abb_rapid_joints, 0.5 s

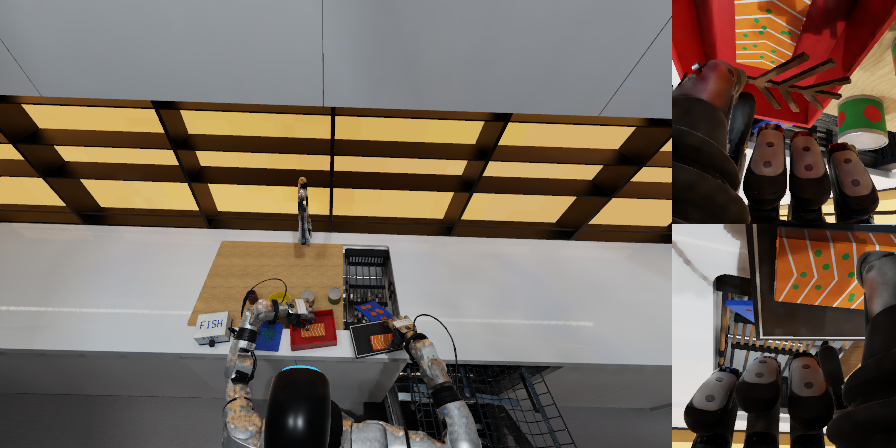R joints 7 -91 -5 -14 4 -3 28, 284 -237 103, -1 29 -96, -99 -13 -2, 50, tips -10 -64 143, -9 -129 145, 3 -82 91, 19 -84 92, 32 -91 85. L joints -58 32 -19 40 20 -61 -59, 323 35 80, -29 -24 -93, 47 -88 9, 10, tips 0 90 135, 0 115 137, 6 89 85, 19 95 84, 32 100 78. Camera -66 -42 963, 71 -1 -71, 1 -100 3
T_ROB_R: MoveAbsJ [7.0,-90.6,-4.6,-13.9,4.0,-2.9,27.7], vmax, fine, tool0;
T_ROB_R: g_MoveTo 50.5;
T_ROB_R: Set_thumb [-9.7,-63.7,143.3];
T_ROB_R: Set_index [-9.0,-129.0,145.1];
T_ROB_R: Set_middle [3.4,-82.5,91.3];
T_ROB_R: Set_ring [18.7,-84.1,91.8];
T_ROB_R: Set_little [31.9,-91.1,84.5];
T_ROB_L: MoveAbsJ [-58.0,32.0,-19.5,39.8,19.8,-60.7,-59.4], vmax, fine, tool0;
T_ROB_L: g_MoveTo 9.6;
T_ROB_L: Set_thumb [-0.1,90.4,134.6];
T_ROB_L: Set_index [-0.3,115.2,136.7];
T_ROB_L: Set_middle [5.9,88.8,85.3];
T_ROB_L: Set_ring [18.9,95.1,84.5];
T_ROB_L: Set_little [32.4,100.2,78.4];

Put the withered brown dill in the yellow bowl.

T_ROB_R: g_MoveTo 54.1;
T_ROB_R: Set_thumb [-9.5,-64.4,143.3];
T_ROB_R: Set_index [-8.8,-128.5,145.0];
T_ROB_L: MoveAbsJ [-55.3,38.5,-17.8,32.4,20.1,-37.6,-56.9], vmax, fine, tool0;
T_ROB_L: g_MoveTo 0.0;
T_ROB_L: Set_ring [18.9,95.1,84.4];
